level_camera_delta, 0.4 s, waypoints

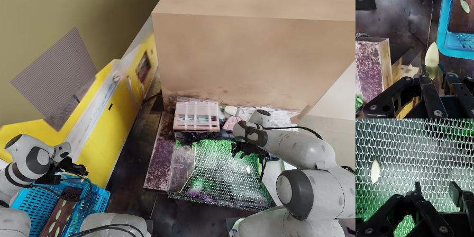R 335 978 465, -19 96 -22, -98 -17 11, 46. L -499 844 319, 31 95 0, -94 31 14, 18. Camera 1129, -2 79 62, 100 3 0

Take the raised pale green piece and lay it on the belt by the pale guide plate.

R451477505503499522499 L553491531497497483482
